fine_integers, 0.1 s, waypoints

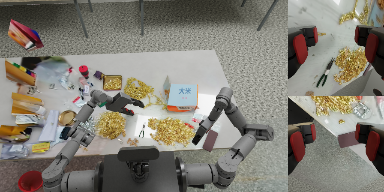R 300 -444 149, -1 -2 -100, 65 -76 1, 106. L 605 10 60, 15 -61 -78, 17 -76 63, 106. Camera -147 -10 1380, 56 -3 -83, -6 -100 0
29989,-44382,14943,29312,10846,-264,10600,60537,1005,6014,24506,2736,1088,10600

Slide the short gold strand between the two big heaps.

29997,-44311,14945,29322,10862,-252,10600,60361,1416,5414,24512,2635,980,10600
